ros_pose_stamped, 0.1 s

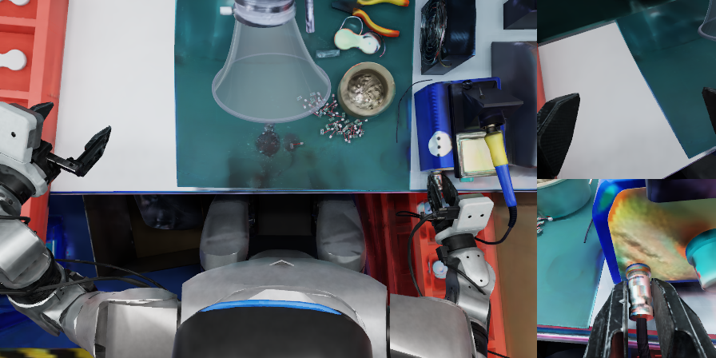R 148 -274 23, 89 12 -45, 8 -99 -10, 15. L 229 272 203, 71 -34 -61, -40 -91 4, 82. Camera 152 3 734, 0 3 -100, 0 -100 -3
right_pose: {position: {x: 0.1483, y: -0.2735, z: 0.0229}, orientation: {x: -0.850, y: -0.009, z: -0.522, w: 0.065}}
right_gripper: {position: 0.0147}
left_pose: {position: {x: 0.2291, y: 0.2725, z: 0.2030}, orientation: {x: 0.881, y: -0.177, z: 0.426, w: 0.109}}
left_gripper: {position: 0.0822}

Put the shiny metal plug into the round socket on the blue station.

right_pose: {position: {x: 0.1482, y: -0.2736, z: 0.0218}, orientation: {x: -0.842, y: -0.010, z: -0.535, w: 0.065}}
right_gripper: {position: 0.0000}
left_pose: {position: {x: 0.2291, y: 0.2725, z: 0.2031}, orientation: {x: 0.881, y: -0.177, z: 0.426, w: 0.109}}
